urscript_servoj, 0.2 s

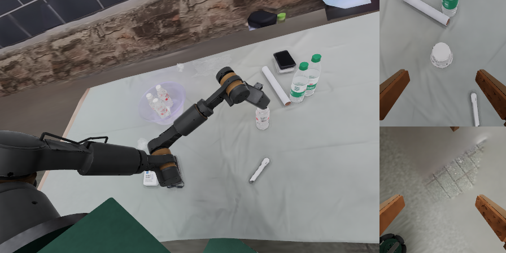R joints 116 -88 73 76 -9 -50 -157, 449 -430 -43, 41 -2 -91, -3 -100 1, 72. L joints -142 -97 125 -89 2 86 -21, 723 236 235, 46 -11 -88, -26 -97 -1, 66. Base. Head 36 59. Camera 265 31 833, 32 53 -79, 54 -79 -31
servoj([2.0255, -1.5346, 1.2761, 1.3211, -0.1555, -0.8800, -2.7396]) # right
rq_move(0) # right
servoj([-2.4871, -1.6859, 2.1741, -1.5489, 0.0386, 1.4929, -0.3655]) # left
rq_move(23) # left
set_base([0.000, 0.000, 0.0000])
set_head([0.6327, 1.0343])

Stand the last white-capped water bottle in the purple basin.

servoj([-2.4887, -1.6861, 2.1738, -1.5347, 0.0385, 1.4791, -0.3639]) # left
set_base([0.000, 0.000, 0.0006])
set_head([0.6306, 1.0342])
